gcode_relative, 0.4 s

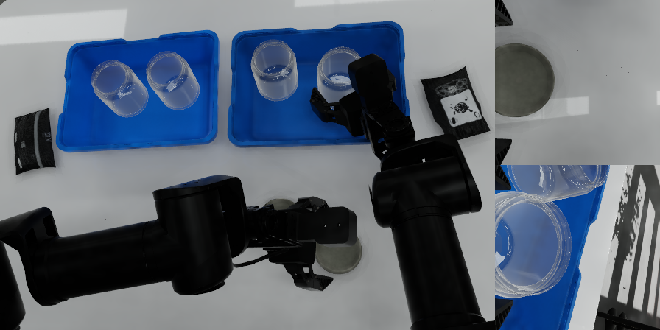R 580 -214 45, 79 37 -50, 43 -90 1, 100. L 253 -204 26, -3 -49 -87, -100 4 1, 100. Camera 148 -190 841, 30 17 -94, 3 -99 -16

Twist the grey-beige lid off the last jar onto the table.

T1 G91 G1 X-3.6 Y-1.5 Z5.1 A0.0 B0.0 C0.0 S99.5
T2 G91 G1 X11.4 Y49.9 Z69.4 A-2.9 B-2.0 C7.3 S99.4
